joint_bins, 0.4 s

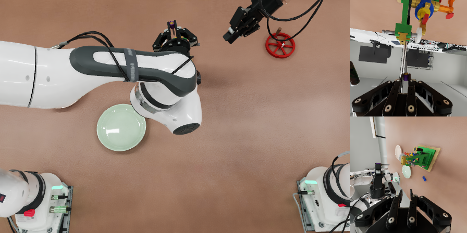R joints 11 8 8 -112 52 100 -22, 438 -157 331, -41 68 -61, 18 -59 -79, 27. L joints -21 18 -52 -117 102 97 47, 458 23 372, 98 10 -16, -11 99 -11, 18. Camera -66 13 1039, 33 1 -94, -2 -100 -2

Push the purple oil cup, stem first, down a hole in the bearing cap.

128 128 128 128 128 128 128 78 119 142 138 126 143 120 122 0
